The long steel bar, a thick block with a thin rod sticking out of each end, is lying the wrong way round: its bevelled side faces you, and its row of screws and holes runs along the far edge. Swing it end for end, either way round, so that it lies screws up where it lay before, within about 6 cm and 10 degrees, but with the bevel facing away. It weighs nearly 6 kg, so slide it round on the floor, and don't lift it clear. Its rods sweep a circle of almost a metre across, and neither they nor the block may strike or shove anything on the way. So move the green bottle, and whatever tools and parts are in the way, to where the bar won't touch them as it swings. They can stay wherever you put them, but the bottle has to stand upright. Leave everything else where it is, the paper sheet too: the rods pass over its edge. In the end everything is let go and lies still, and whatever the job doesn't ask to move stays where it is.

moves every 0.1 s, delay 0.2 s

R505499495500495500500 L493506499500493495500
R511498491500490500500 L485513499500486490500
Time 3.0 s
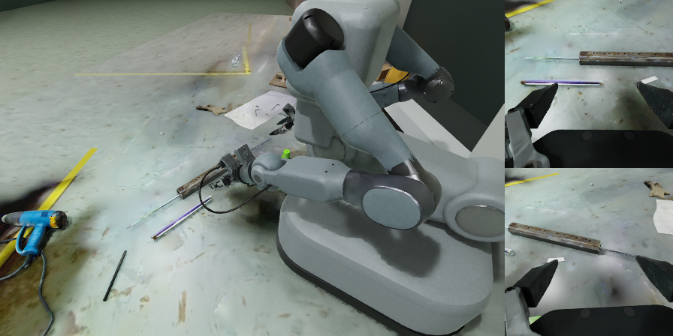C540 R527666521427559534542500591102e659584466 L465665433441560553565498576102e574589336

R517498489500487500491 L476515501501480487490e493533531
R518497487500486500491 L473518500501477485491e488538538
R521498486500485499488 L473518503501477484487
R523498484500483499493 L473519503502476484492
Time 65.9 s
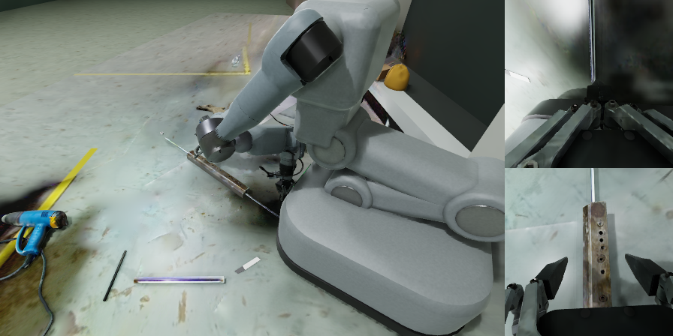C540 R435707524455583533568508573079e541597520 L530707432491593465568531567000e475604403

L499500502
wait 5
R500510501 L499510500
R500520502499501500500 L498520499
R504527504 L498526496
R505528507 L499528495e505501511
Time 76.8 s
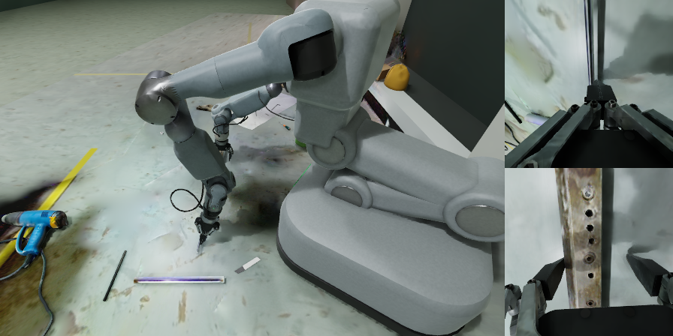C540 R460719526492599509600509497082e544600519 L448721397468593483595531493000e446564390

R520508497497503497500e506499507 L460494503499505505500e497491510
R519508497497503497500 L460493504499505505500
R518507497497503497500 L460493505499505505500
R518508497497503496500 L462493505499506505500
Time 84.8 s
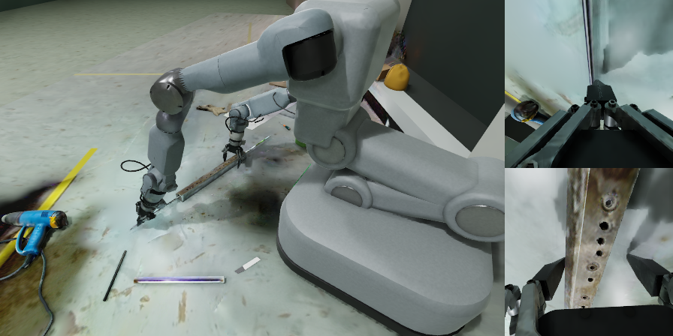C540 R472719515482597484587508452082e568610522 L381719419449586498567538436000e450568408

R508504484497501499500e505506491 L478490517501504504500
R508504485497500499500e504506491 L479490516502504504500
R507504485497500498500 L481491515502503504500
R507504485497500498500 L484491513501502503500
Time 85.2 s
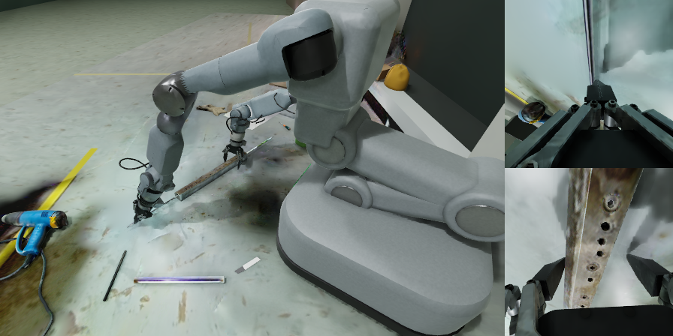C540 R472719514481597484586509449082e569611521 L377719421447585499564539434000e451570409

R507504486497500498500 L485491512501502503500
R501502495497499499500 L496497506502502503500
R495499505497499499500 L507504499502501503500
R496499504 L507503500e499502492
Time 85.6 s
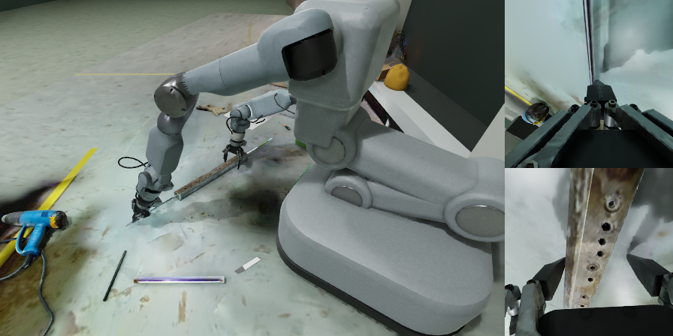C540 R473719514481597483585508449082e570611520 L375719422446584500562540433000e451571409

R497499503 L505503500e499501493
R498499501 L503502498
R497499501 L502502497
R497499501 L502502497
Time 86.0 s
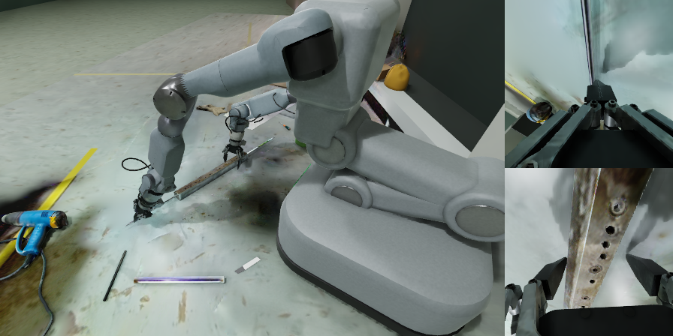C540 R472719514483597481586506449081e567610520 L376719423444583502560543433000e451572407

R497499501 L502502497
R497498501 L502501498
R498499500
hold
hold
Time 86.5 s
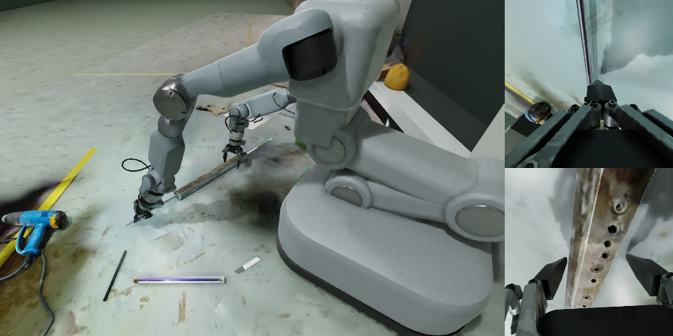C540 R472719514482597481586506449081e567610520 L376720422444583502561542433000e451571407

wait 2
R499489502 L502491499
R497479503 L503482497
R497464504 L502466498
R498454503 L503455497
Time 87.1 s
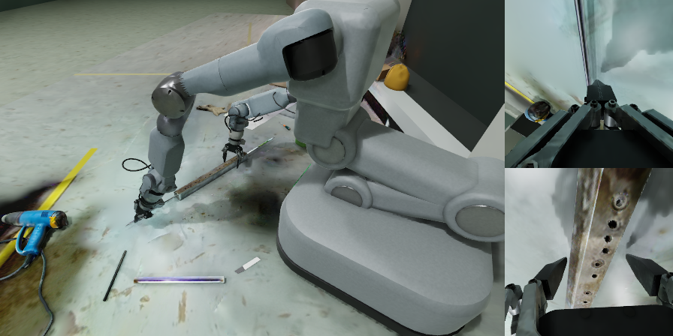C540 R471716514482596481586506449081e568610521 L377717422444583502561542433000e450568407

R497449502 L503449500
R497449500e510496509 L503449500e488448483
R498459500500499501521e506497506 L503461500500501499540e493460483
R499470499500500501521 L503472501501500499540
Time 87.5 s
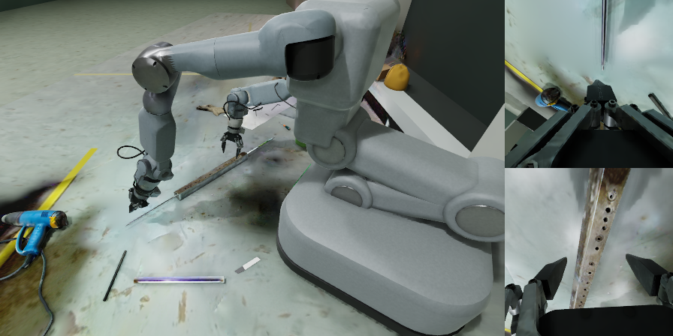C540 R471698515483597481586505449081e572608526 L377699421444583502560542433000e444550404

R502487501500500499515 L504487502500500499540
R500495501 L501495498499500500540
L501500498499500500540
R502502499 L500500499500500500540
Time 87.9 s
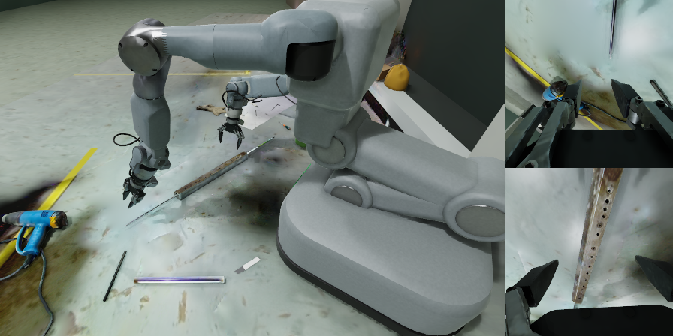C540 R470688515482596481586506449101e573607528 L377689422444583502561542433046e442540400

R502502500 L500500500500500500534
R502501500 L500500500500500500521
L500500499500500500509
hold
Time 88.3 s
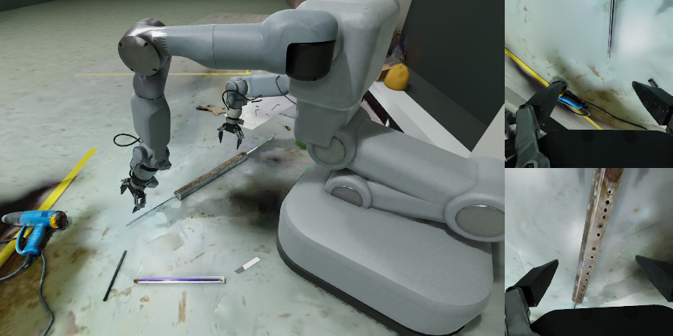C540 R470688515482597481586506449101e573606528 L378690421444583502561542433096e442540400

hold
hold
hold
hold
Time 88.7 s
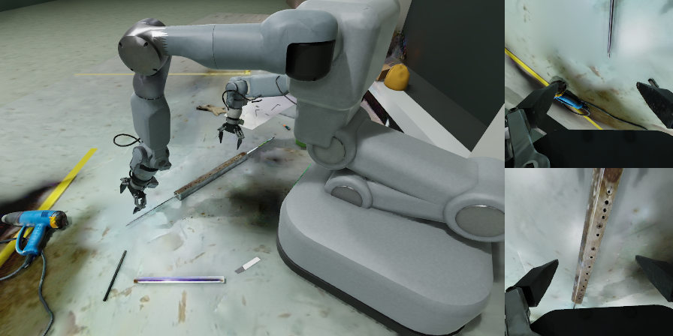C540 R471688515482597481586505449101e573606528 L378690421444583502561542433101e442540400

hold
hold
hold
hold
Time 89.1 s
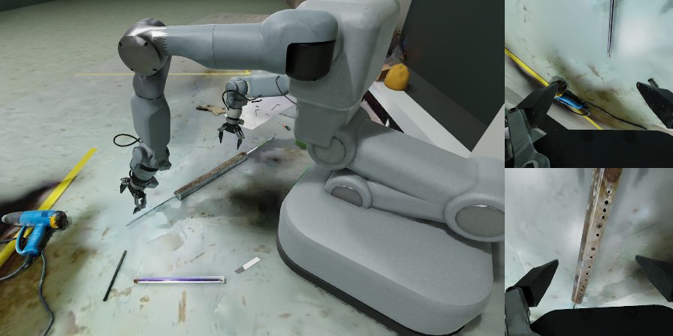C540 R471688515483597481586505449101e573606528 L378690421444583502561542433101e442540400

hold
hold
hold
hold
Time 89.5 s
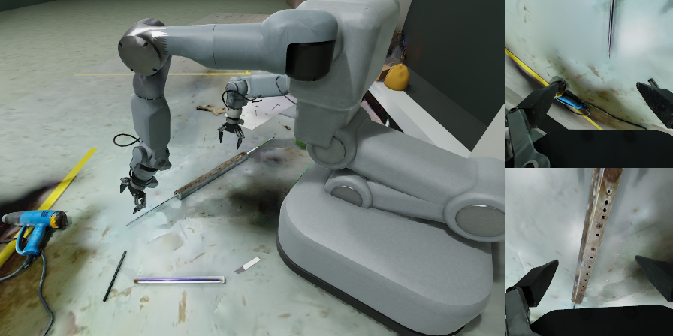C540 R471688515483597481586505449101e573606528 L378690421444583502561542433101e442540400

hold
hold
hold
hold
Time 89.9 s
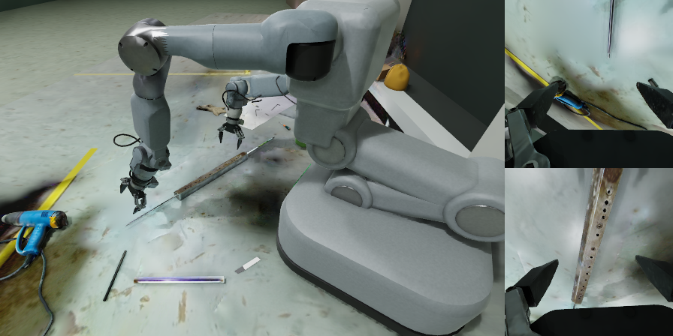C540 R471688515483597481586505449101e573606528 L378690421444583502561542433101e442540400

done
